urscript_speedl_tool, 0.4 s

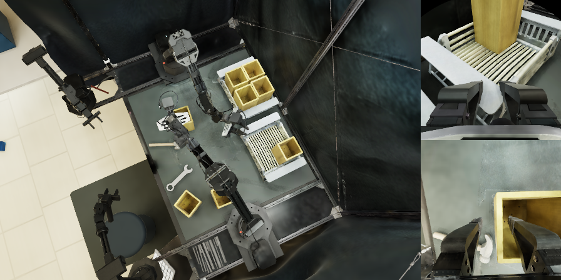R -183 1319 429, -15 91 39, 94 1 33, 39. L 178 1329 378, 83 44 -35, -39 0 -92, 20. Camera 1426, 0 97 24, 100 0 0

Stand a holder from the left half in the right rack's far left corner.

speedl(in_tool([0.001, 0.000, -0.002, 0.00, 0.01, -0.01]), a=5) # right
rq_move(255) # right
speedl(in_tool([0.001, 0.003, -0.002, 0.01, 0.00, 0.00]), a=5) # left
rq_move(162) # left
